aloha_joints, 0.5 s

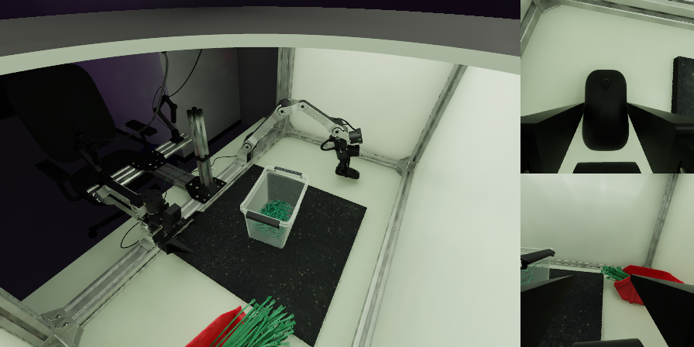R joints 1 1 0 -1 -1 -6, 243 -287 177, 100 3 -6, 4 -99 11, 88. L joints 20 127 98 -38 3 7, 488 451 42, 36 7 -93, 20 -98 0, 64. Camera 632 -569 820, -41 65 -64, 85 53 0
[0.341, 2.220, 1.711, -0.669, 0.052, 0.116, 0.73, 0.010, 0.011, 0.008, -0.024, -0.026, -0.100, 1.00]

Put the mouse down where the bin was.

[0.308, 2.394, 1.926, -0.712, 0.042, 0.092, 0.26, 0.010, 0.011, 0.008, -0.024, -0.026, -0.100, 1.00]
